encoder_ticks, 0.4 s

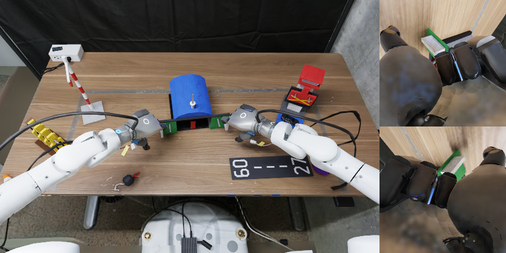R joints -43 -66 -41 -115 -54 7 11, 508 -139 70, 39 -15 -91, -81 -53 -26, 65, tips -90 -126 224, -86 -204 225, -38 -138 130, -17 -140 127, 0 -150 119. L joints 43 71 43 -119 56 -6 -6, 481 163 73, 31 14 -94, 80 -57 18, 78, tips -66 128 220, -69 222 219, -22 148 125, -2 150 121, 15 159 110. Camera 22 35 869, 53 -1 -85, -2 -100 0
1562,1295,1582,739,1433,2123,2170,65,-90,-126,224,-86,-204,225,-38,-138,130,-17,-140,127,0,-150,119,2534,2858,2532,695,2681,1979,1984,78,-66,128,220,-69,222,219,-22,148,125,-2,150,121,15,159,110

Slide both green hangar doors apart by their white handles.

1562,1293,1583,734,1430,2125,2175,68,-89,-127,225,-86,-203,225,-38,-138,130,-17,-140,127,0,-150,119,2536,2852,2533,691,2683,1984,1976,77,-66,128,220,-69,222,219,-22,148,125,-2,150,121,15,159,110
